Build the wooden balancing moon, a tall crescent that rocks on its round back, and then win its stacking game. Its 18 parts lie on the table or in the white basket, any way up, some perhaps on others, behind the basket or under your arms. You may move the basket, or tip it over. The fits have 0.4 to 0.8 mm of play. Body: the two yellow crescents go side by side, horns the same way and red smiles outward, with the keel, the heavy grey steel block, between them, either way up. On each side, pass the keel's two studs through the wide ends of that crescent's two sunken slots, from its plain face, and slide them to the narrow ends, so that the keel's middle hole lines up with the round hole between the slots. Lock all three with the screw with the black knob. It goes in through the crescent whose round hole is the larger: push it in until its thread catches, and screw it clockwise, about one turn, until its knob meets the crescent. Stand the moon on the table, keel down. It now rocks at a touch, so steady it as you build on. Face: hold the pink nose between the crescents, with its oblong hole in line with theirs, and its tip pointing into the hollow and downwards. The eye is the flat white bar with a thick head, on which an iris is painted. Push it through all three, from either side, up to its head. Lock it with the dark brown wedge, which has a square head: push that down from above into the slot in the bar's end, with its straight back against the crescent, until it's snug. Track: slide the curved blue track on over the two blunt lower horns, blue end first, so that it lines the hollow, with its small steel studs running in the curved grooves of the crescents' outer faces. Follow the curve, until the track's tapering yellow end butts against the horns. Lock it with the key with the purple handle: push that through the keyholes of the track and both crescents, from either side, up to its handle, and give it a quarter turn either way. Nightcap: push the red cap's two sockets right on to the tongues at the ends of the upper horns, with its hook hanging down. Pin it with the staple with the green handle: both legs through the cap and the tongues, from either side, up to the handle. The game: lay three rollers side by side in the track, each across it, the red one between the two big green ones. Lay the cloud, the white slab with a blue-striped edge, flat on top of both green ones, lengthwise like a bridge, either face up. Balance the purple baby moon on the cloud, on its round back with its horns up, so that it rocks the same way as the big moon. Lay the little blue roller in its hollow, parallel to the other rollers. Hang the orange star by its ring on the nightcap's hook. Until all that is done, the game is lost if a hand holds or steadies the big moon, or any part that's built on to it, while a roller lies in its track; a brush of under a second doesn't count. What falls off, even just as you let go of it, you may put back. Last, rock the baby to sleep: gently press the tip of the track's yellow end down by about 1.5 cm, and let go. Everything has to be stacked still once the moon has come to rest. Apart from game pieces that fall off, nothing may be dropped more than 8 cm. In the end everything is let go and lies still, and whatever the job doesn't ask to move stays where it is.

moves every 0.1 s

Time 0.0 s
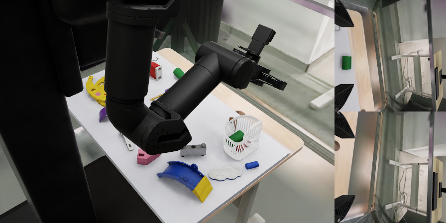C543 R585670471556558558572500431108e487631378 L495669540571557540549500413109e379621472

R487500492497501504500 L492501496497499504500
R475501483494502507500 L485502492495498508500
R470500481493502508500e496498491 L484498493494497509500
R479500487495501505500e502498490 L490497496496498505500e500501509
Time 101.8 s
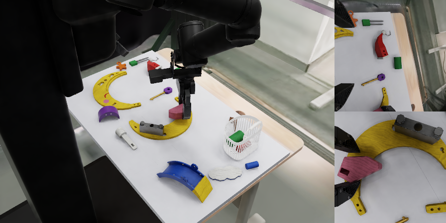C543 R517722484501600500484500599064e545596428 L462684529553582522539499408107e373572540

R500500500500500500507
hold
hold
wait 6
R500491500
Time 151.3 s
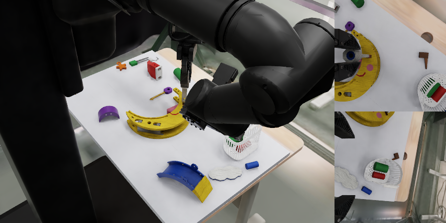C543 R544684426534582546580500440108e541570341 L517691487501600500477500403028e463599529

L500508499
L499507498
L500504498
L500502498e504496500
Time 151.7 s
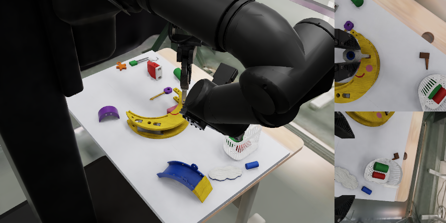C543 R544684426534582546580500440108e541570341 L517693487501600500477500403028e463600528

L500501498e503496500
hold
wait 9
L500502498
L500502497500501501490
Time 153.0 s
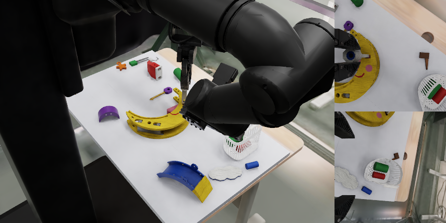C543 R544684426534582546580500440108e541570341 L518693487501600500477500403028e463599529

L500502497
L499502498
L498502498
L498502498
L498502498
L498502498
L498502498
L498502498
L498502498
L498502498
L498502498
L498502498
L498502498
L498502497
L498502497
L498502497
L498502497
L498502497
L498502497
L498502497
L498502497
L498502497
L498502497
L498502497
L498502497
L498502497
L498502497
L498502497
L497502497
L497502497
L497502497
L497502497
L497502497
L497502497
L497502497
L497502497
L497502497
L497502497
L497502497
L497502497
L497502497
L497502497
L497502497
L497502497
L497502497
L497502497
L497502497
L497502497
L497502497
L497502497
L497502497
L497502497
L497502497
L497502497
L497502497
L497502497
L497502497
L497502497
L496502497
L496502497
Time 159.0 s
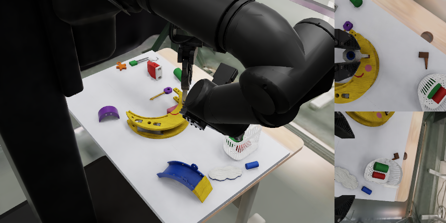C543 R544684426534582546580500440108e541570341 L518693487501600501477501403028e464599528

L496502497
L496502497
L496502497
L496502497
L496502497
L496502497
L497502497
L497502497
L497502497
L497502497
L497502497
L497502497
L497502497
L497502497
L497502497
L497502497
L497502497
L497502497
L497502497
L497502497
L497502497
L497502497
L497502497
L497502497
L497502497
L497502497
L497502497
L497502497
L497502497
L497502497
L497502497
L497502497
L497502497
L497502497
L497502497
L497502497
L497502497
L497502497
L497502497
L497502497
L497502497
L497502497
L497502497
L497502497
L497502497
L497502497
L497502497
L497502497
L497502497
L497502497
L497502497
L497502497
L497502497
L497502497
L497502497
L497502497
L497502497
L497502497
L497502497
L497502497
L497502497
L497502497
L497502497
L497502497
L497502497
L497502497
L497502497
L497500497
L497498497
L498499499
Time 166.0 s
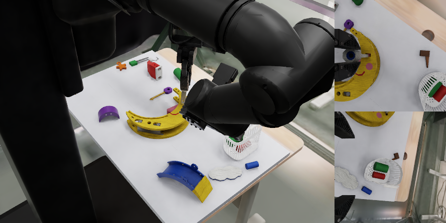C543 R544684426534582546580500440108e541570341 L517693485500600500477500403028e464599528

hold
hold
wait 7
L502499502500500497490
L504498503499500495490
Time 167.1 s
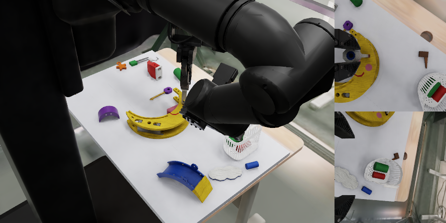C543 R544684426534582546580500440108e541570341 L518692486503600500476501403028e463599529

L502499501499499497490
hold
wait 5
L500500499
L499500498499500500490
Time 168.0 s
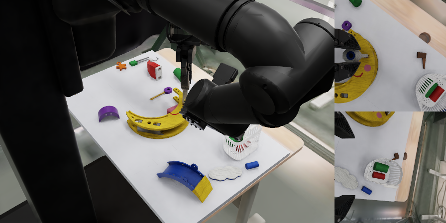C543 R544684426534582546580500440108e541570341 L518692487505600499477501403028e461599530

L499500498
hold
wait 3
L500501501
hold
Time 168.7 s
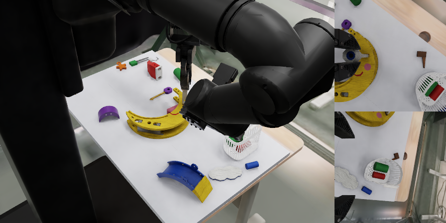C543 R544684426534582546580500440108e541570341 L518692486505600498477500403028e461599530

hold
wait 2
L500504500
L500507500
L500508500
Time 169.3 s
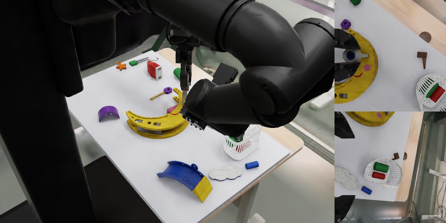C543 R544684426534582546580500440108e541570341 L518694486505600498477500403028e461600530

L500508499
L500508499
L500508499
L500505499
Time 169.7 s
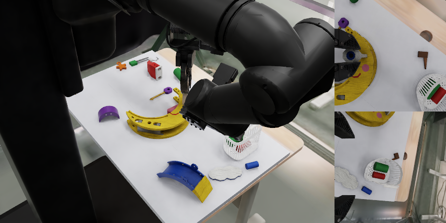C543 R544684426534582546580500440108e541570341 L518697486505600498477499403028e461601529

L500503500
hold
hold
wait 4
L500505499
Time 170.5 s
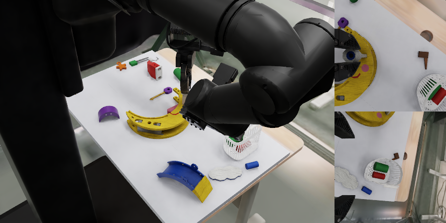C543 R544684426534582546580500440108e541570341 L518698486505600499477500403028e461601528

L500510500
L499512500
L499511500
L499509500
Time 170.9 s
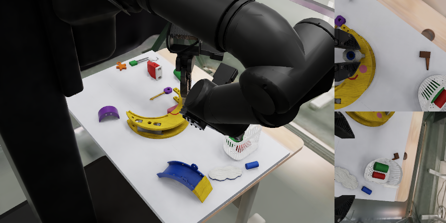C543 R544684426534582546580500440108e541570341 L518702486505600499477500403028e461602527

L500505500
L500505500
L500506500
L499507500
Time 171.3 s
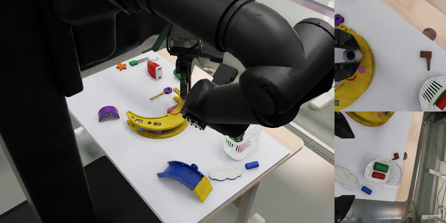C543 R544684426534582546580500440108e541570341 L518704486505600499477500403028e462603526

L499507500
L500504500
hold
hold
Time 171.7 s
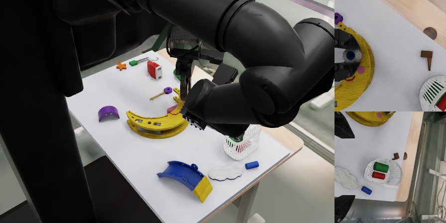C543 R544684426534582546580500440108e541570341 L518706486505600498477500403028e462603526

hold
L500500501500500500519
L500500501500500500519
L499500500500500500517
L499500500500500500507
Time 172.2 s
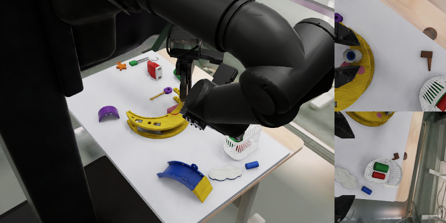C543 R544684426534582546580500440108e541570341 L518706486505600499477500403044e462603526

hold
hold
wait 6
L500491500
L500482500
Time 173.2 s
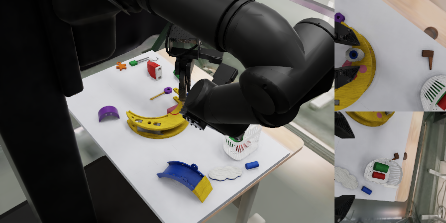C543 R544684426534582546580500440108e541570341 L517704486504600498477499403045e461603527

L502467502
L502457502
L504472502
L504491502
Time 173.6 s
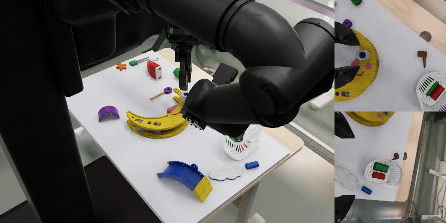C543 R544684426534582546580500440108e541570341 L517692486504600498477499403045e460600530

L501499502
L502499501
L502499501
L502499501
L502499501
L502499501
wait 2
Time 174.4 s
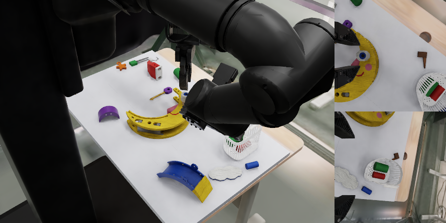C543 R544684426534582546580500440108e541570341 L517692486505600498477500403045e459600531

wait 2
L486502505498494499507
L472504510496487498507
L469506509496488499505
L470505505496489498507
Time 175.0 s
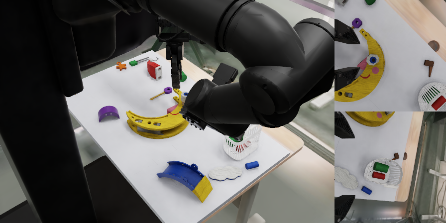C543 R544684426534582546580500440108e541570341 L509693490508600495492496400052e447602537

L468504507495486497506
L470506508496488499505
L470505506496489498508
L468504507495487497507
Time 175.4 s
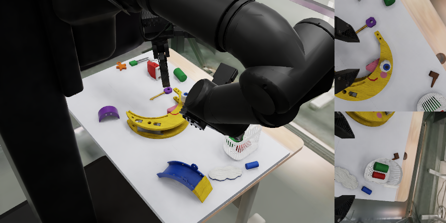C543 R544684426534582546580500440108e541570341 L498694494514599492510490401060e429604541

L468505508496489499505
L470505507496488498507e456499501
L468505508496486497506e449495500
L468506507497488499505
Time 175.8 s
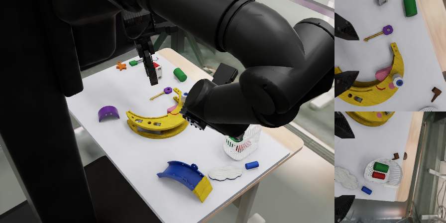C543 R544684426534582546580500440108e541570341 L487696498519598490527485405067e410602543

L469504506496489499508
L467504508495486498507
L469505509497488499505
L469505506496489499508
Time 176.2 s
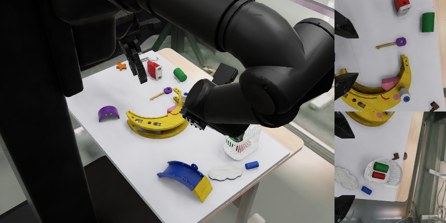C543 R544684426534582546580500440108e541570341 L477698501524596489541480411074e397597543

L467504508495486497506
L468505509497489499505
L467506506497489500508
L466505507495486498507
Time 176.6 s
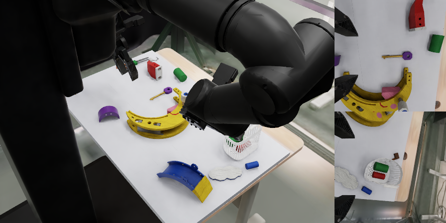C543 R544684426534582546580500440108e541570341 L466699505532594488557471423082e385588543

L466506506496489499505
L467505507497489499508
L466504508496486498506
L466506507496489500505
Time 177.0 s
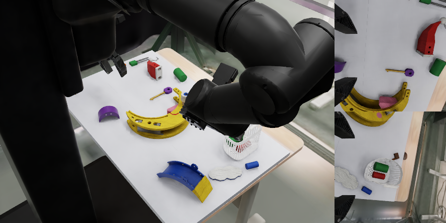C543 R544684426534582546580500440108e541570341 L454701509537592489568465435090e377579542

L466506505496489500508
L465506510496486499507
L466507507496488500505
L466506508497488500508
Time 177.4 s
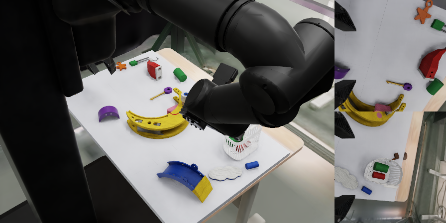C543 R544684426534582546580500440108e541570341 L443702513542590491577459450098e374574541

L464506510496486499507
L466506508496489500505
L467506508497489499507
L465505510496486498505
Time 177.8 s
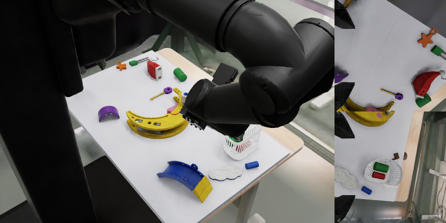C543 R544684426534582546580500440108e541570341 L432704517548588494582453468105e372571540

L465506508496489500500
L467506509497489500500
L465505511496486499500
L467505508497489500500
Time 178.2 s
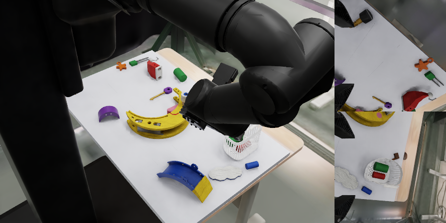C543 R544684426534582546580500440108e541570341 L420706521551586498585449485107e371569539

L468505509497489500500
L469505509496488499500
L469506507497489499500
L481503503498494500500
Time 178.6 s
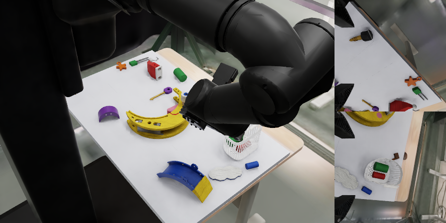C543 R544684426534582546580500440108e541570341 L410707524553584502584446501107e371569539

L484503501498495501500
L484502504498494500500
L483503504499495500500
L486503502499496500500
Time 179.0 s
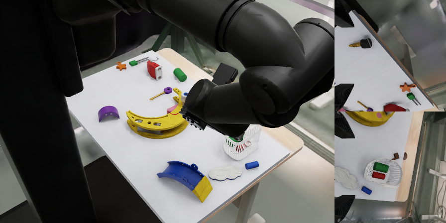C543 R544684426534582546580500440108e541570341 L405708526554584504584446508107e370570539

L488502501498496500500
L489502500498496500500
L490502501499497500500
L490502500499497500500
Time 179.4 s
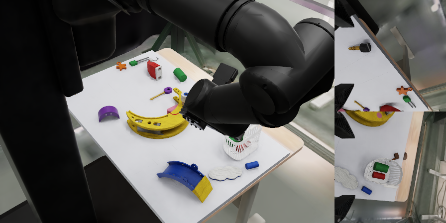C543 R544684426534582546580500440108e541570341 L402708527555583506582445513107e370571538

L490501501499497500500
L493501499
L495501499
L497501498
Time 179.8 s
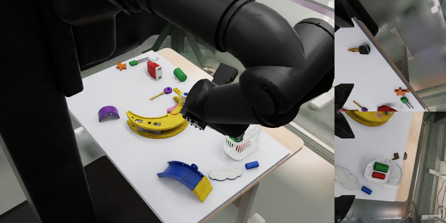C543 R544684426534582546580500440108e541570341 L401709528555583506582444514107e370571538

L497501498
L497500498
L497500499
L497500499
L497500499
L497500499
L497500499
L498500499
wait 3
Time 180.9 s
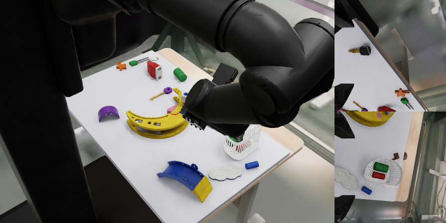C543 R544684426534582546580500440108e541570341 L400709527555583506582445515107e370571538

L501504501500500501475
L502508501500500501475
L505511502500501499460
L505511502500501499466
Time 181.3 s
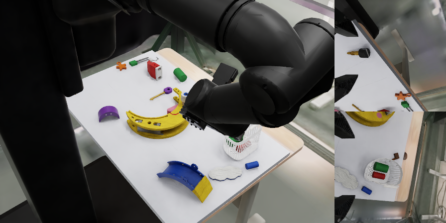C543 R544684426534582546580500440108e541570341 L400711527554584505583446515080e370573538

L506511503500501500465
L507511502500501500477
L508511503501501499487
L507511502500500499495
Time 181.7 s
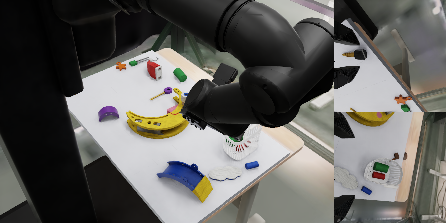C543 R544684426534582546580500440108e541570341 L402716528554584505583446514045e371577537

L506509501
L505508502
L505507502
L505507502
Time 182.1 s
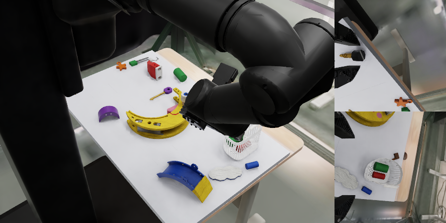C543 R544684426534582546580500440108e541570341 L403719528554584505583446514044e371580536

L505507502
L505507501
L505504501
L504502501
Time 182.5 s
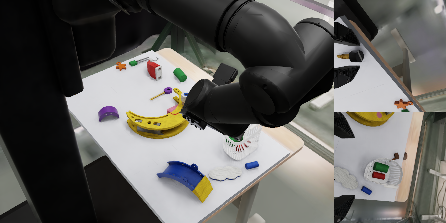C543 R544684426534582546580500440108e541570341 L404721528554584505583446514044e372582536

L503501502
L503501502
L503501502
L503501502
L503501502
L503501502
L503501502
L503501502
L503501502
L503501502
L503501502
L503501502501500500460
L503501502501500500460
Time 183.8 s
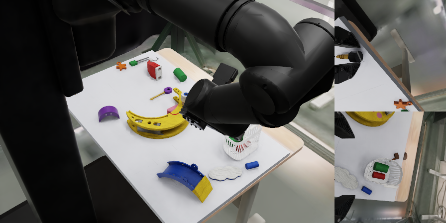C543 R544684426534582546580500440108e541570341 L404721528554584505583446514029e372582536

L503500500500500499466
L502501499500500500476
L502501500500500500476
L502501500500500500476
L502501500
L502501500
L502501500
L502501500
L502501500
L502501500
L502501500
L502501500
L502501500
L502501500
L502501500
L502501500
L502501500
L504487499500501499490
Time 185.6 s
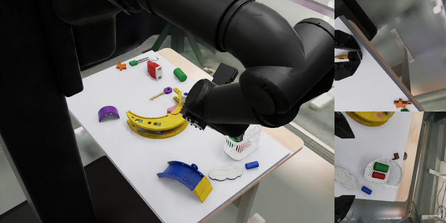C543 R544684426534582546580500440108e541570341 L404720528554584505583446514025e372582536

L505473498501501499490
L513473491507504499490
L521480480511507498490
L520488478506505497490
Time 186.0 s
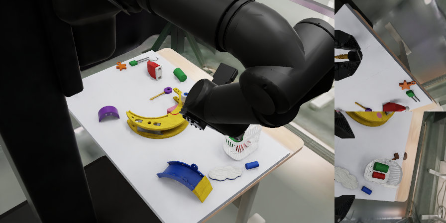C543 R544684426534582546580500440108e541570341 L410711525556582511582443502025e370577537

L519490479507504498490
L524488480511506498490
L523490476508505497490
L521490479509506498490
